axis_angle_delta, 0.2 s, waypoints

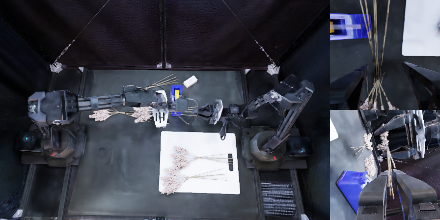R 135 -139 126, -3 100 4, 20 -4 98, 4. L 122 -5 115, 5 -23 -97, -100 -4 -4, 55. Camera -168 -18 971, 34 1 -94, 2 -100 0

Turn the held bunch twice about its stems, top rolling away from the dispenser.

right position: -0.5 -0.1 -0.3; rotation: 0.00 -1.00 -0.02 17.5; gripper: 0.0
left position: 0.1 -0.5 0.4; rotation: -0.54 0.84 0.05 1.8; gripper: 4.6
